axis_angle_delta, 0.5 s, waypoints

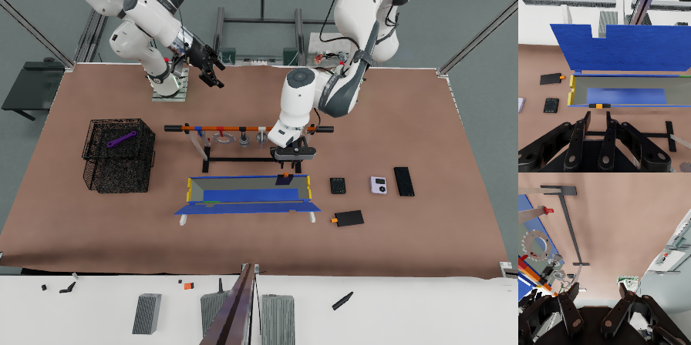R 255 -119 380, 1 59 -81, -100 -1 -1, 85. L 590 135 300, 32 1 -95, 2 -100 -1, 36. Camera 868 27 1050, -31 0 -95, -1 100 0

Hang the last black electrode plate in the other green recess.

right position: 0.0 0.0 0.0; rotation: -0.81 0.56 -0.17 0.1
left position: 5.3 13.5 -2.6; rotation: -0.21 0.17 0.96 34.0; gripper: 3.6
